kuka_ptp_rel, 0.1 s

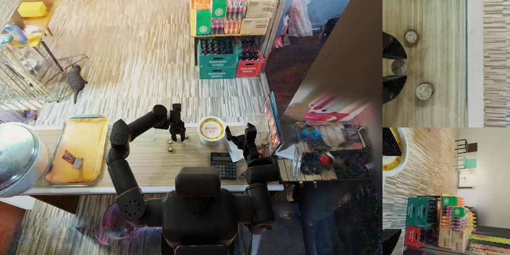R joints 2 -8 -13 -159 -20 78 2, 474 -236 207, 95 13 -28, 13 -99 0, 105. L joints -93 28 -102 -75 170 42 73, 483 91 49, 0 0 -100, -1 -100 0, 25. Camera -173 21 1274, 51 -1 -86, -4 -100 -2

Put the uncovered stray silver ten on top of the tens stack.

L: PTP_REL {A1 0.35, A2 -4.01, A3 -0.03, A4 6.42, A5 0.24, A6 2.38, A7 -0.33}
L: GRIP(12.8)
